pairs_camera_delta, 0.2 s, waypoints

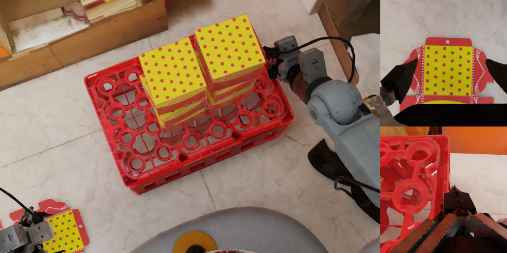R 184 -193 1237, -35 -50 79, 90 -42 14, 0. L -330 265 1255, 38 4 92, 39 90 -20, 91. Camera 1365, 0 -21 -98

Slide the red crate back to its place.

R: position x=-60 y=+25 z=+0 rotation rx=-1.7 ry=-4.1 rz=-2.7 | L: position x=+0 y=+1 z=+0 rotation rx=+0.5 ry=+0.1 rz=-0.1 grip=+1
